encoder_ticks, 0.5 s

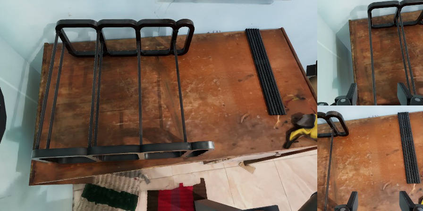R joints -62 -53 -111 -83 79 31, 367 -323 426, 45 -1 -89, -8 -100 -3, 59. L joints -55 -59 -109 -80 75 38, 408 342 426, 46 -2 -89, -11 -99 -4, 59. Camera 207 42 728, 37 -9 -93, -12 -99 5
1342,1443,784,1105,2949,2398,59,1418,1376,811,1136,2902,2484,59

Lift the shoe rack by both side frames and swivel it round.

1413,1439,783,1077,2939,2531,60,1355,1323,824,1170,2917,2482,59
